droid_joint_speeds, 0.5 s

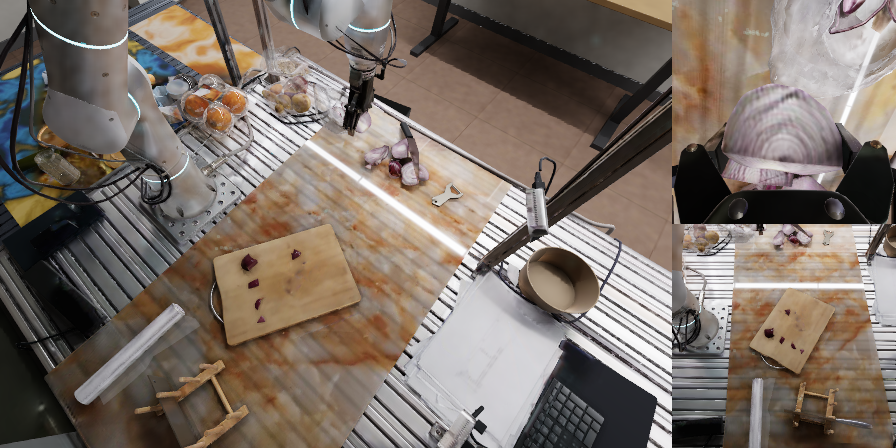R joints 39 -32 37 117 -29 49 -97, 233 492 78, 0 0 -100, -20 98 0, 81. Camera 658 -83 790, -31 34 -89, 75 67 0

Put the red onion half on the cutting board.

[-0.04, 0.00, -0.03, 0.00, 0.03, 0.00, 0.01, 0.48]
